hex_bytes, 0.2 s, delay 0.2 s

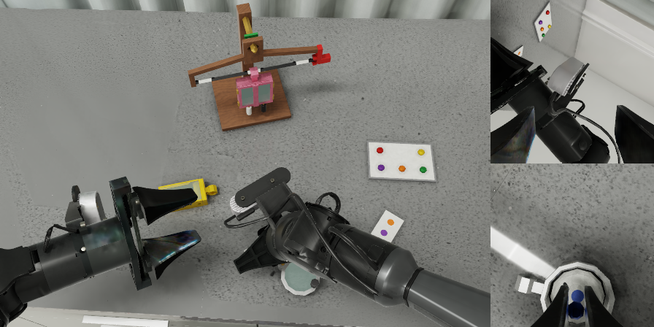R 18 668 223, -17 94 31, 87 0 49, 10. L -100 525 202, 89 23 41, -1 -86 50, 57. Camera 715, -4 88 47, 100 4 0

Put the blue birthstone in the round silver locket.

7E280787A800800800FFF8008008008008008006C8
